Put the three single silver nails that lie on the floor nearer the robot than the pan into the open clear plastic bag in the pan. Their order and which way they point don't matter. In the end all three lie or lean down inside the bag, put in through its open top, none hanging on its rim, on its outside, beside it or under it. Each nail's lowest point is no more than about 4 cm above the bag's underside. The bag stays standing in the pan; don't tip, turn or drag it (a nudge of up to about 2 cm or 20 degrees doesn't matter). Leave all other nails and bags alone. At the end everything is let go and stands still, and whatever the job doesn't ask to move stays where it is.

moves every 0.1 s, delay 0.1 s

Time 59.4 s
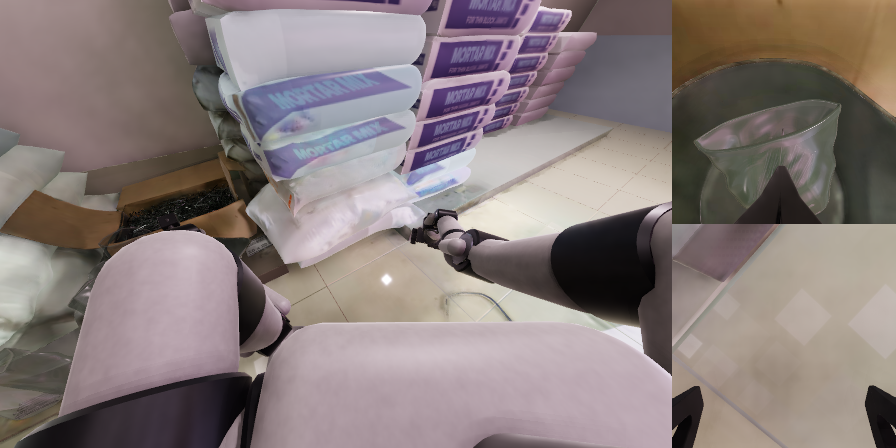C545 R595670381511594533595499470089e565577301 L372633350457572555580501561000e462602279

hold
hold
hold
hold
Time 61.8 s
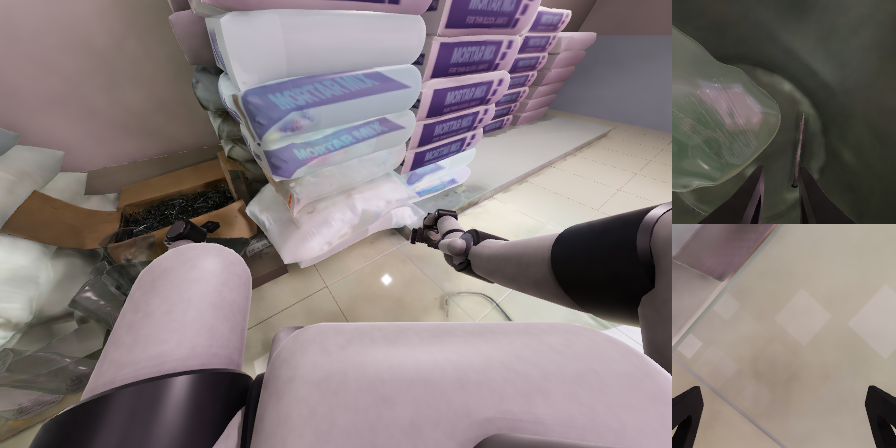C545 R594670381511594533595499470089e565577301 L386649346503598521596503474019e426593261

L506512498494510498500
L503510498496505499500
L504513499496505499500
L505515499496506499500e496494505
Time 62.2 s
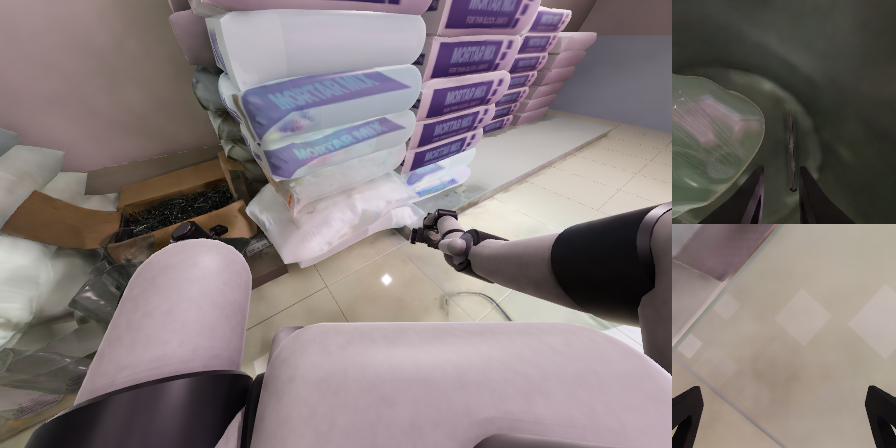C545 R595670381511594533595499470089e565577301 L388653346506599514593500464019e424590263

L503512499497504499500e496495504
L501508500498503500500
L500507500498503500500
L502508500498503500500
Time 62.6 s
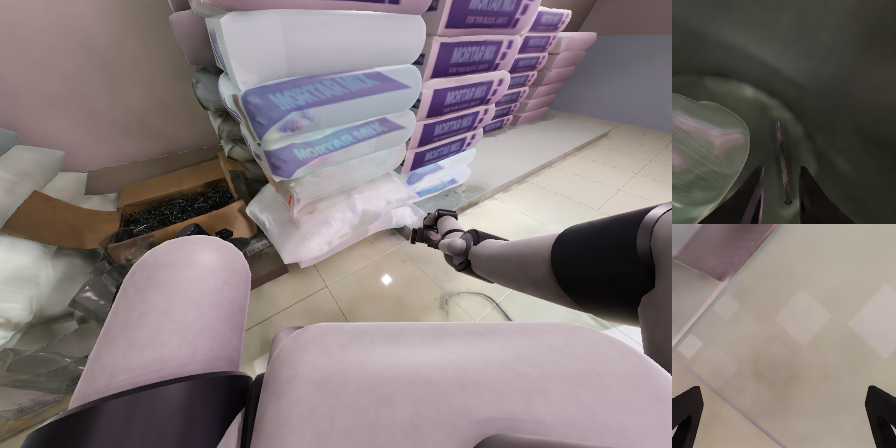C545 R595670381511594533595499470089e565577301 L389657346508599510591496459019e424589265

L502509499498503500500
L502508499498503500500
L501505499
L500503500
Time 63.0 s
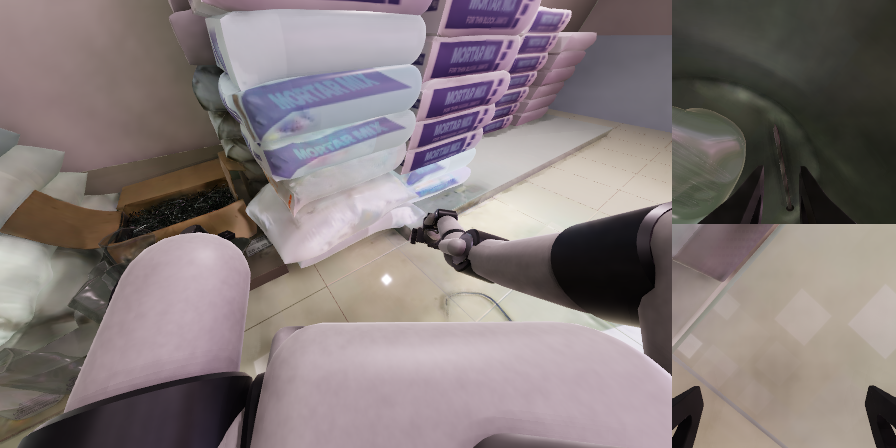C545 R595670381511594533595499470089e565577301 L389660346509599508590495456019e424588266

hold
hold
L501502499
L501502499
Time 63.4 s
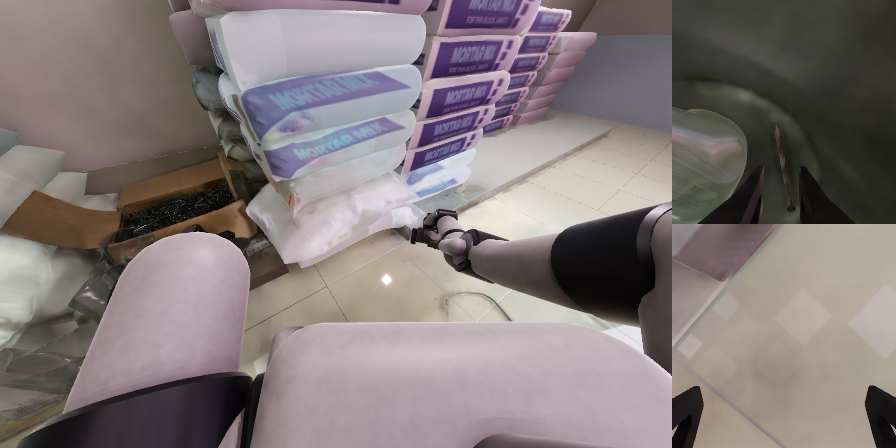C545 R595670381511594533595499470089e565577301 L389660346509599507589495456019e424588267

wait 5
L499504499
L499507499501500499500
L499507500
L500509499
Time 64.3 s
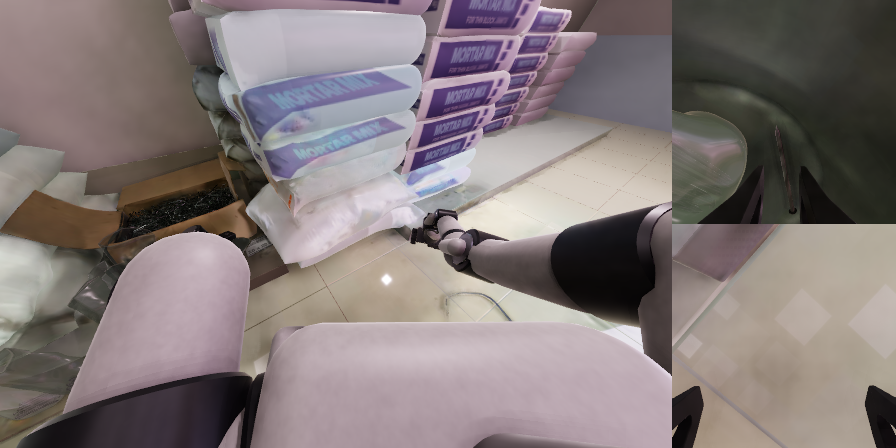C545 R595670381511594533595499470089e565577301 L389661346508599507589496455019e424588267

L499510498501500499500
L500508500
L500508499502500498500
L501510499
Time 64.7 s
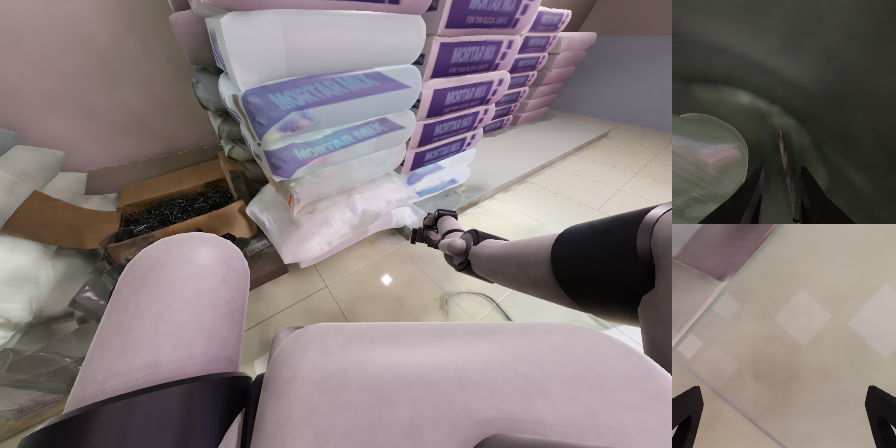C545 R595670381511594533595499470089e565577301 L388663346509599508589496454019e425589267

L500509499
L502510499
L502509501
L502506502
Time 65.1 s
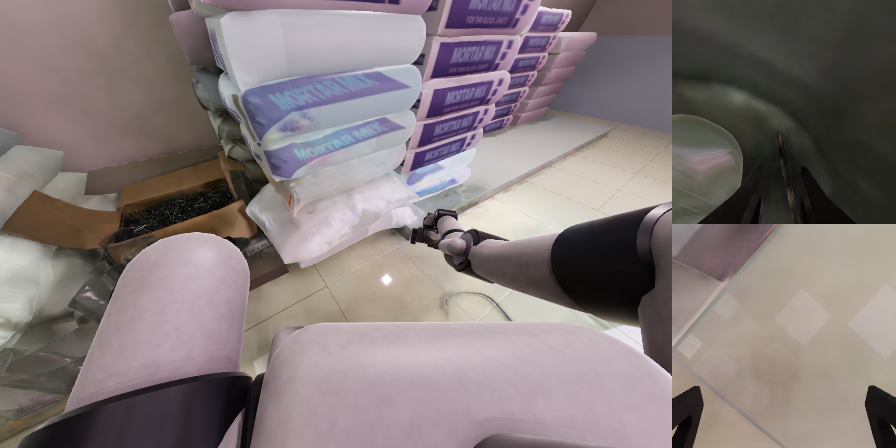C545 R595670381511594533595499470089e565577301 L388667344509599508589495454019e426589267

L502503503
L501502503
L501504502
L501505501
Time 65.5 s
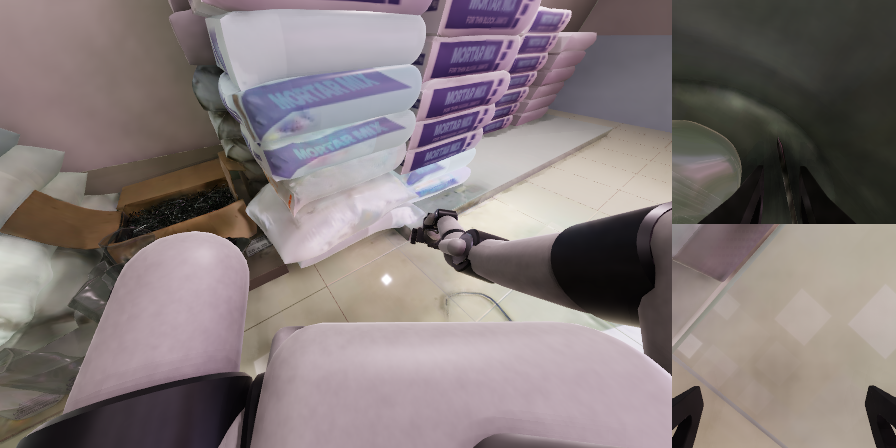C545 R595670381511594533595499470089e565577301 L388668344510599509589495454019e426590268

L501504502
L501503502
L500503502
L501504502
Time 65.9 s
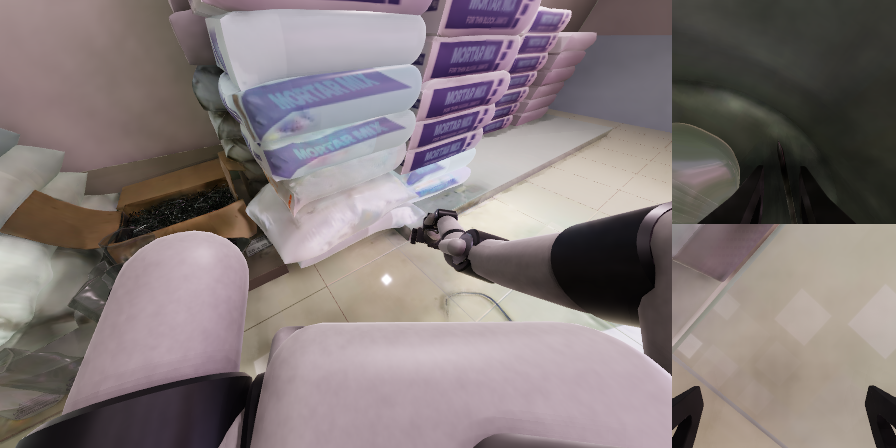C545 R595670381511594533595499470089e565577301 L388669345510599509589495454019e427590268

L501505501
L502506501
L502507501
L500500500500500500500
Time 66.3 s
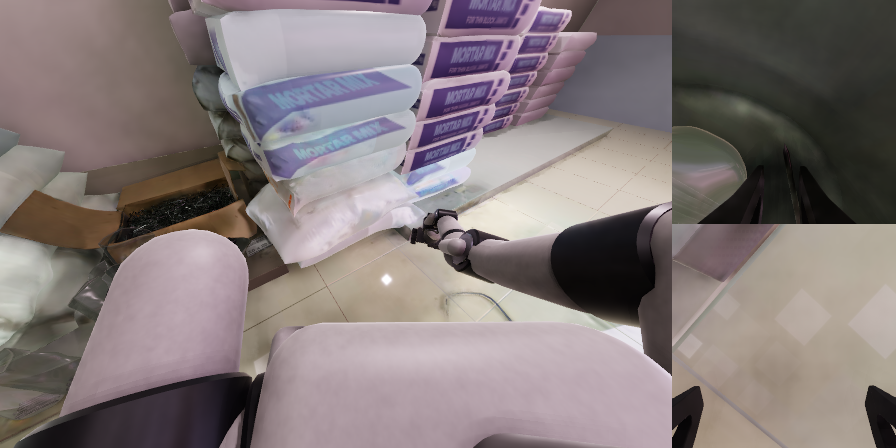C545 R594670381511594533595499470089e565577301 L387669345510599509589496455019e427589269

L500500500
L500502498
L501503498
L501503499
L501504499
L502503500
L501502499
L500503499
L501502499
L500503499
L500502500
L500502499
L500502499
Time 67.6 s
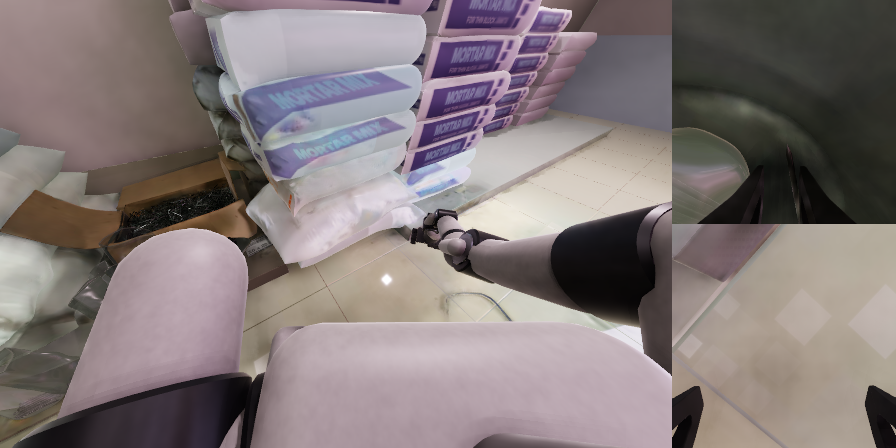C545 R595670381511594533595499470089e565577301 L387669346509599509589496454019e427589270

hold
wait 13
L500502500500500500481
L500502500500500500481
L501501500500500500492
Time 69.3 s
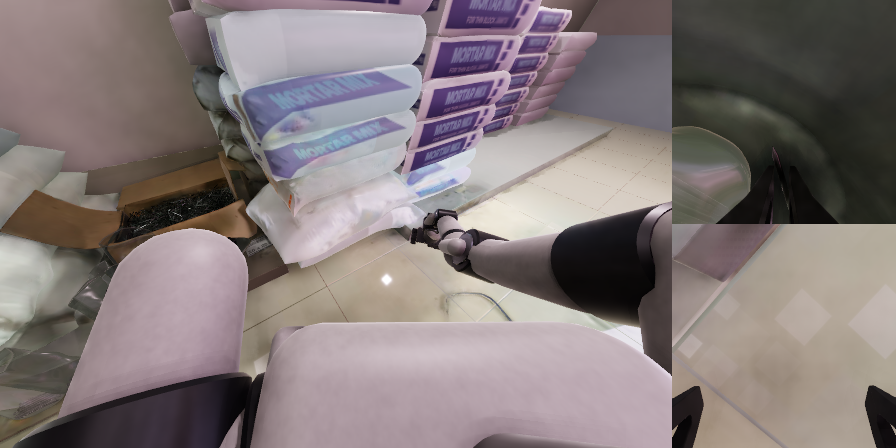C545 R595670381511594533595499470089e565577301 L387669346509599510589496454005e427589270

hold
hold
L500502500
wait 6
L501490500
L501478500
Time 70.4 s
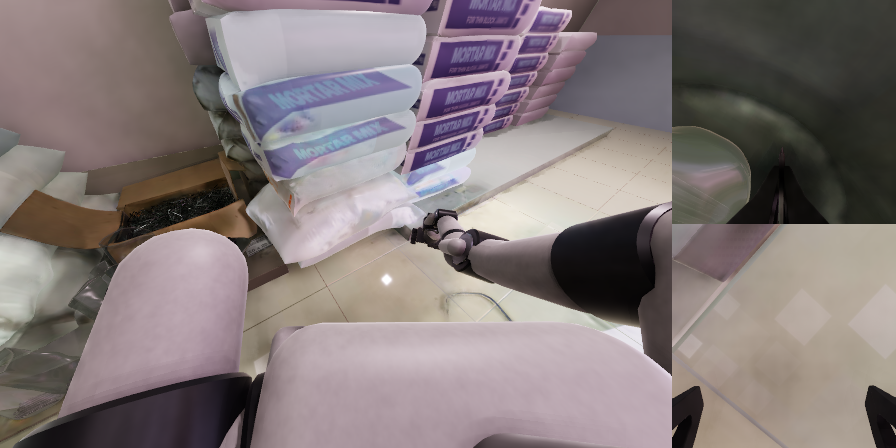C545 R595670381511594533595499470089e565577301 L388669345509599509589496455002e426589268

L500464500502498499499
L495452502504496500499
L495456503508491500499
L498466503512488500499
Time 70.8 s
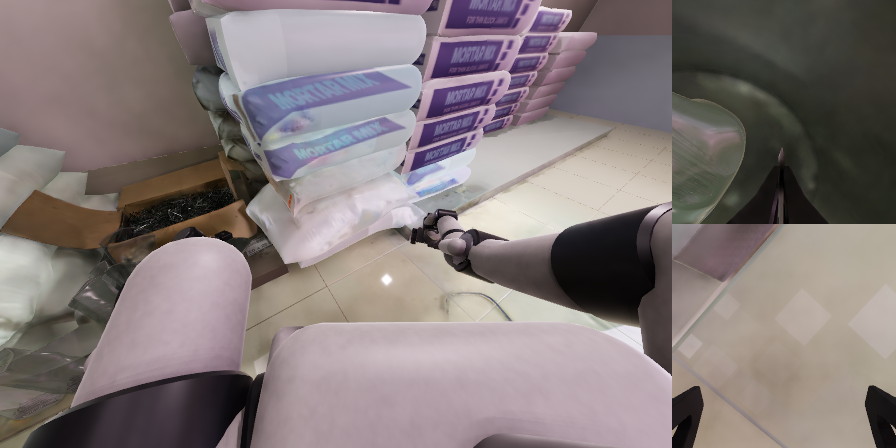C545 R595670381511594533595499470089e565577301 L388656345510599513591496459002e424590263

L501478499512486499499
L504483500512485498499
L503483503513485498499
L499481505513484500499
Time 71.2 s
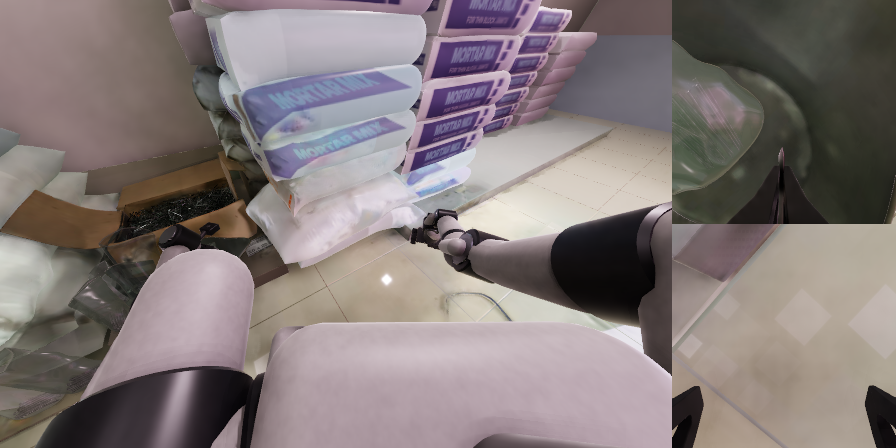C545 R595670381511594533595499470089e565577301 L388646345507595530597500478002e426595256

L497484505512484500498
L496486505512483500498
L491487505511482501498
L490489505510482502498e522512509
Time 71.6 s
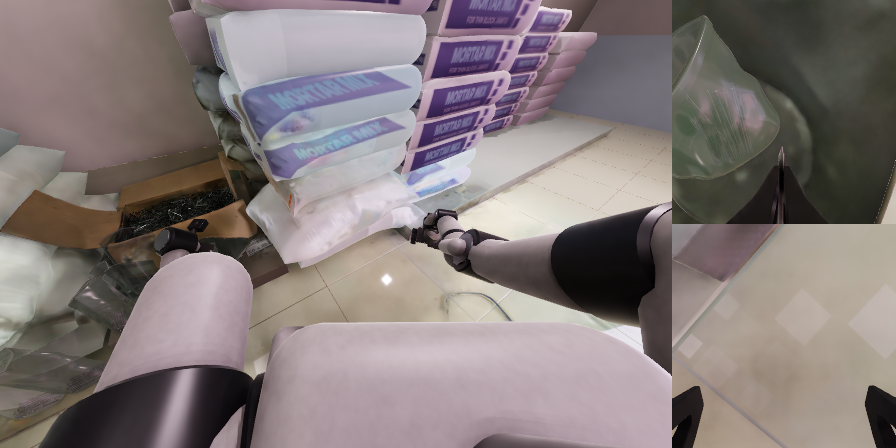C545 R595670381511594533595499470089e565577301 L386641346499589546600501501002e435601256

L487489506509482503498
L486486509509482503498
L486487510509482503498
L484488507509481503498
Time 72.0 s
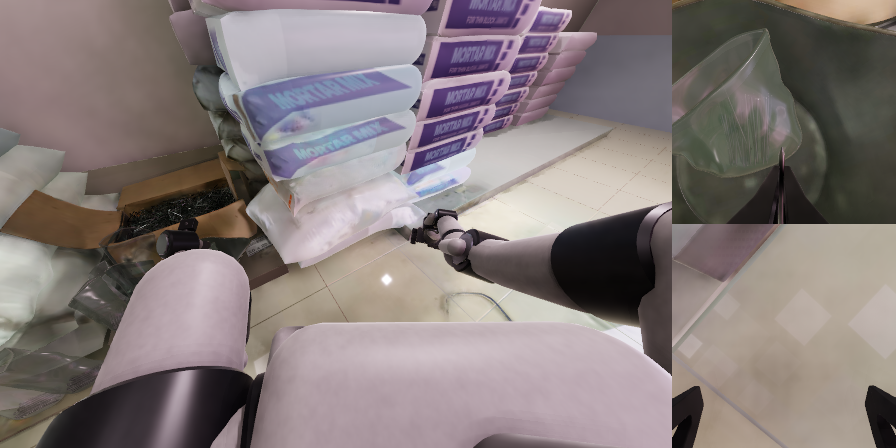C545 R595670381511594533595499470089e565577301 L382639347483583553597503526002e444605260

L489491505506489502498
L491493506505491502498
L488493504505489503498
L488491505506488503498
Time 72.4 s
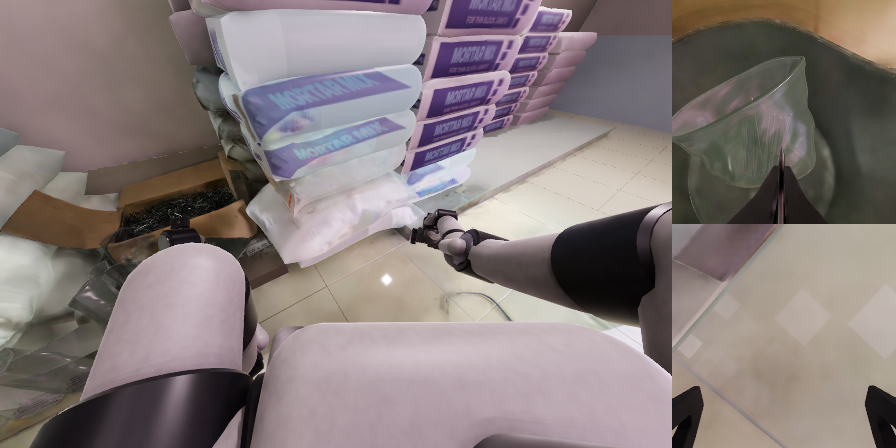C545 R595670381511594533595499470089e565577301 L378637349472578555590502543002e452606267

L492493504504493501498
L492493503504494501498
L489492503504492502498
L489493504505490503498
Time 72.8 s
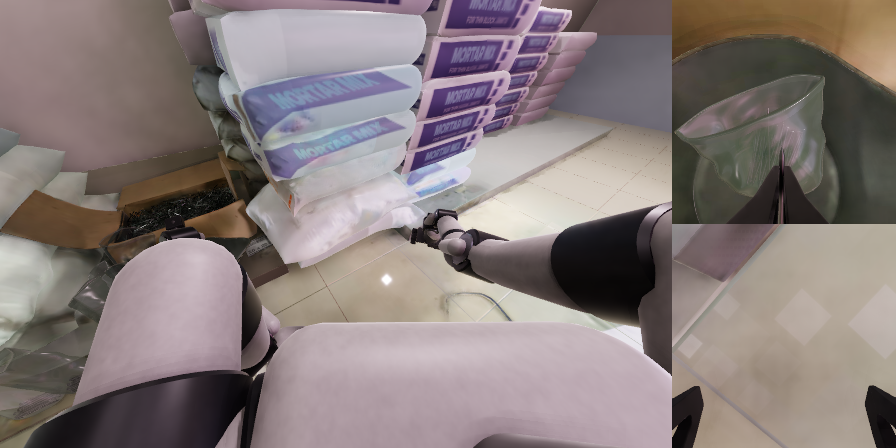C545 R595670381511594533595499470089e565577301 L375635349464575555585501553002e457605272

L491493505505491502498
L495494504504494501498
L497494504502498501498
L497494503
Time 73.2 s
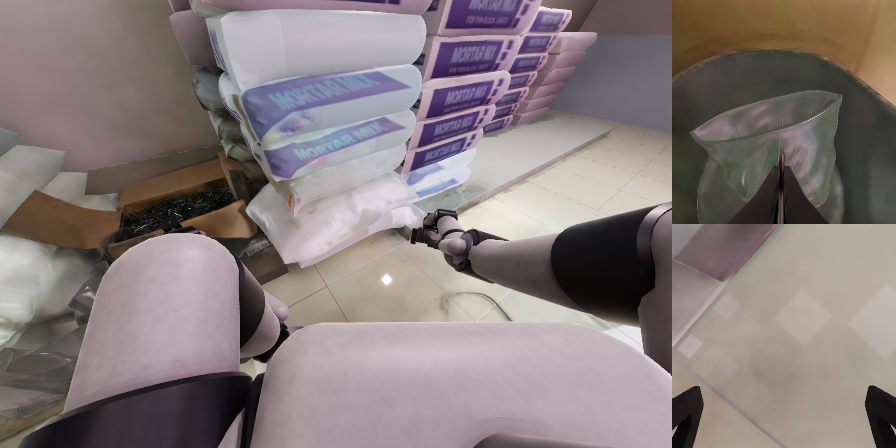C545 R595670381511594533595499470089e565577301 L373635350458573554579500561002e461603276

L496494501
L496495501
L496495501
L497495502
L498497501
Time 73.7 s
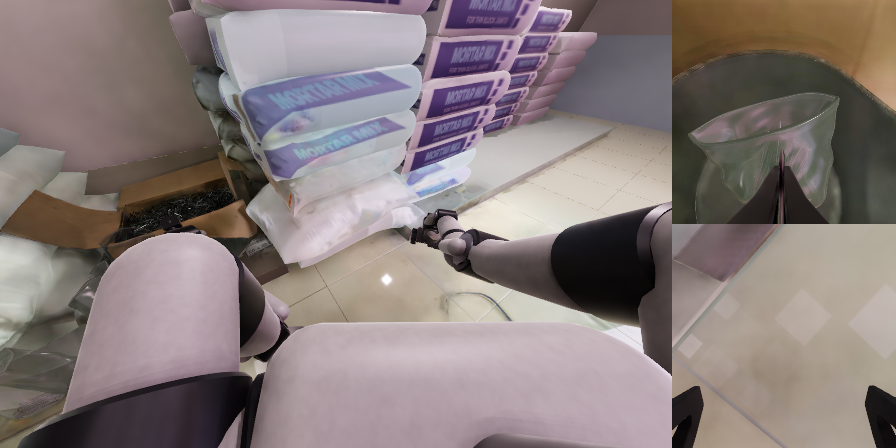C545 R595670381511594533595499470089e565577301 L373634350458572555579500561002e461603277

L498499500
hold
hold
hold
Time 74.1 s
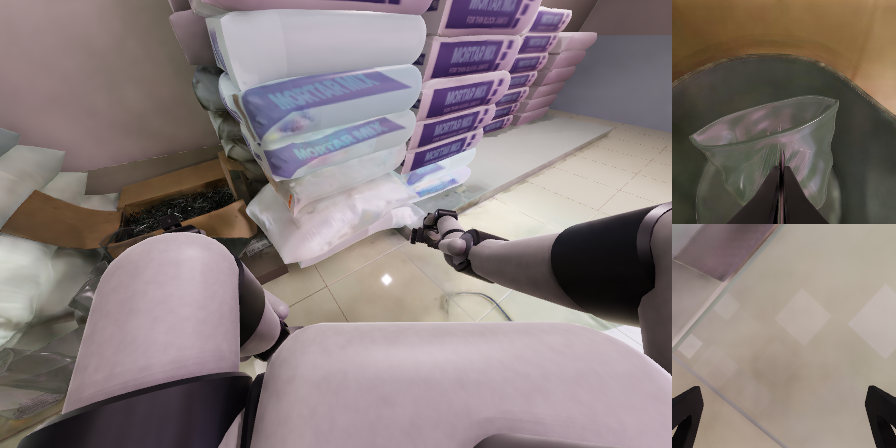C545 R595670381511594533595499470089e565577301 L373634350458572555579500561002e461602278

hold
L488500510502499501498
L477499519503497502498
L482498517502498502498
L482498519503499503498
L476504521503498503498
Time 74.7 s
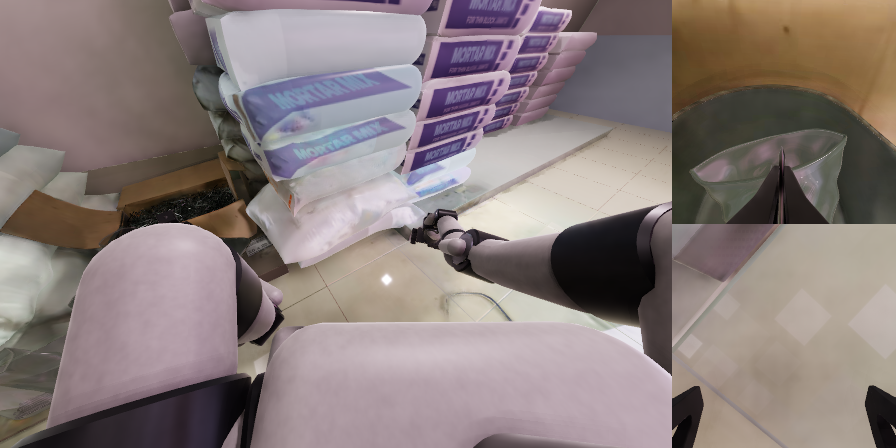C545 R595670381511594533595499470089e565577301 L365633357454568557578500563002e457597283

L481505515
L481502516502498502498
L475506520503497503498
L480506516502498502499
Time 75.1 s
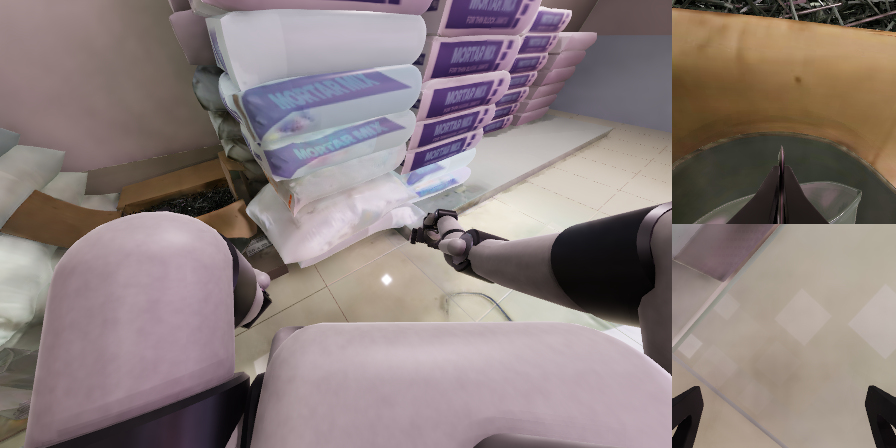C545 R595670381511594533595499470089e565577301 L357636365450565557575500566002e451590288

L491512505
L496519499
L501520497
L506518493
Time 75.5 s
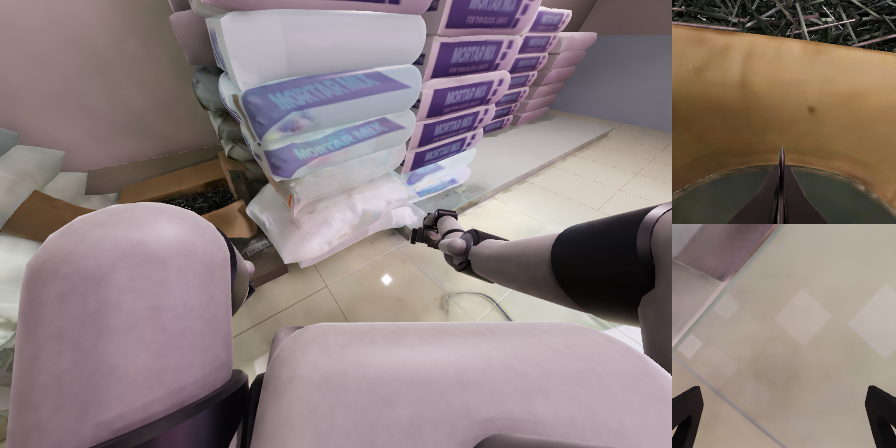C545 R594670381511594533595499470089e565577301 L354641366449564558575500567002e446586289

L507514493
L507515491
L509517492
L505511494
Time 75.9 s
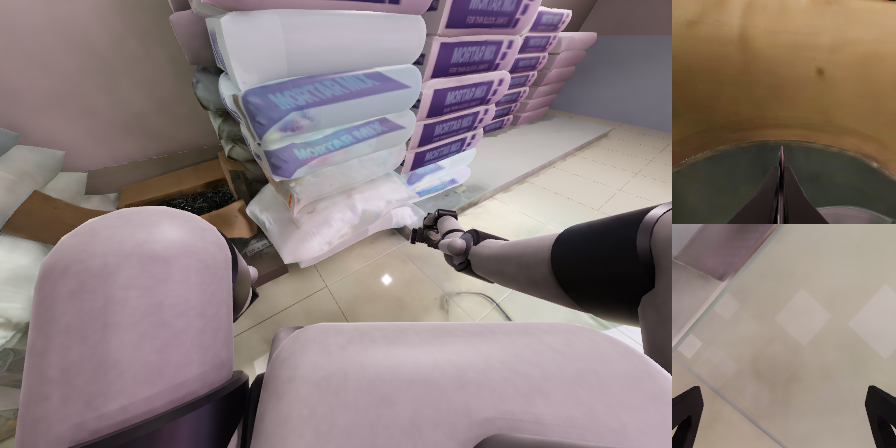C545 R595670381511594533595499470089e565577301 L355644364448564557574500567002e447588288

L503508496
L503507496
L504509495
L505511494
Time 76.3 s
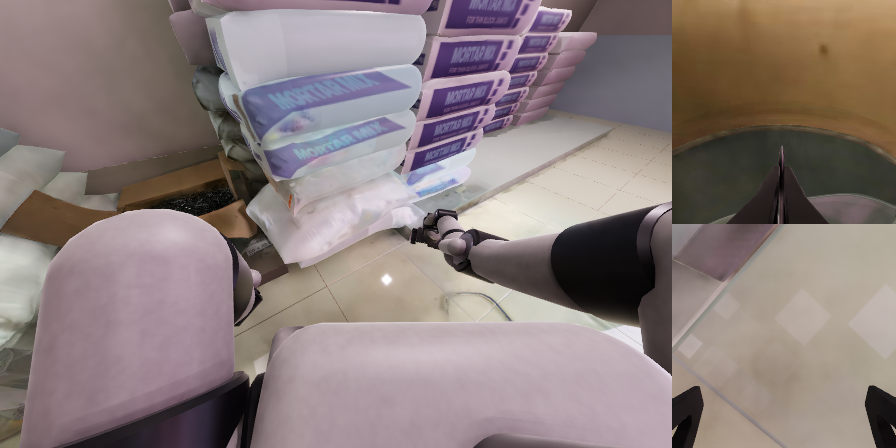C545 R595670381511594533595499470089e565577301 L356646362448563557574500567002e449590287

L505511494
L503507496
L502505497499501500514
L501503499499501500510
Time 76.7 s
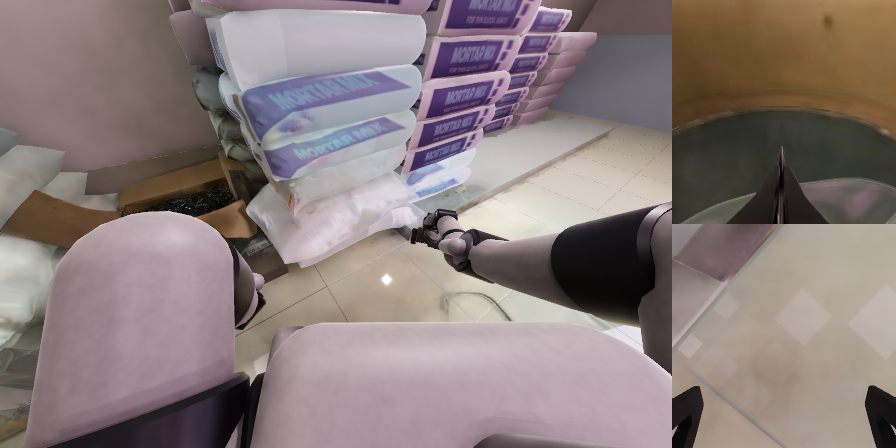C545 R595670381511594533595499470089e565577301 L357648361448564557574500567003e450591286

L501504499499501500508
L501504499
L501504499
L501503499
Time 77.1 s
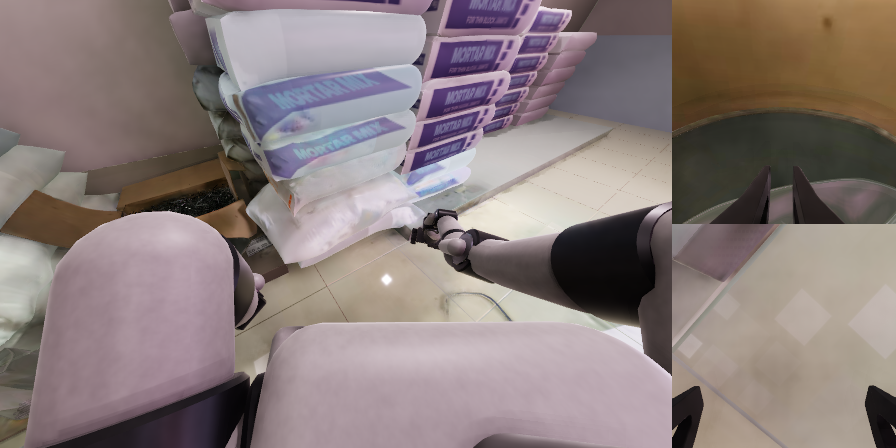C545 R595670381511594533595499470089e565577301 L357648361448564557574501567012e450591286

L501503499
L501504499
L501503499
hold
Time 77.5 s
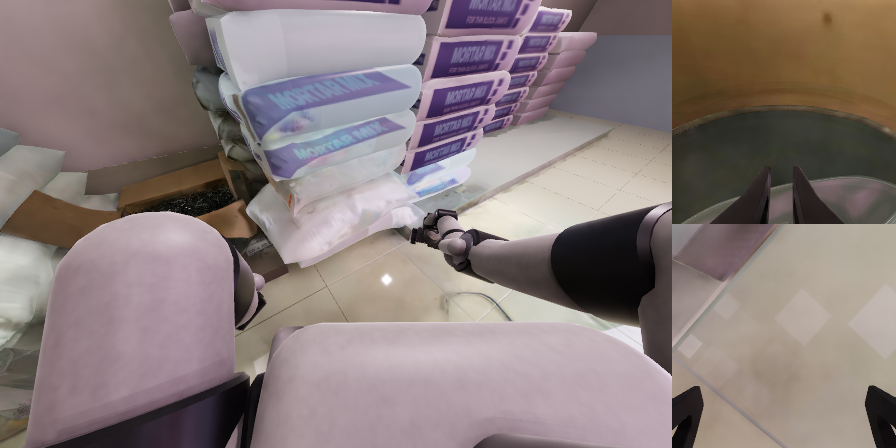C545 R595670381511594533595499470089e565577301 L357649361448564557575501567012e450591286

L501502500
hold
hold
L501487500
L501473499
